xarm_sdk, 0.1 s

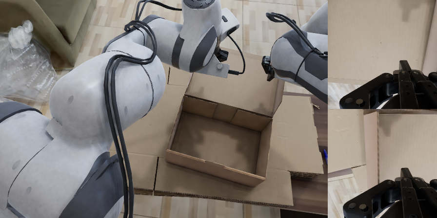R 576 -224 283, 15 12 -98, 14 98 15, 0. L 609 -24 281, 26 -18 -95, 20 97 -13, 0. Camera 59 49 966, 46 6 -89, 14 -99 0
right.set_servo_cartesian([576.4, -223.8, 282.7, 171.5, 7.5, 170.7])
right.set_gripper_position(0)
left.set_servo_cartesian([608.8, -23.9, 281.0, -172.1, 17.0, 170.9])
left.set_gripper_position(4)

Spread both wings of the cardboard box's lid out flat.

right.set_servo_cartesian([565.4, -246.6, 282.2, 171.3, 7.5, 170.6])
left.set_servo_cartesian([605.6, 1.1, 279.8, -172.1, 17.1, 170.9])
left.set_gripper_position(3)
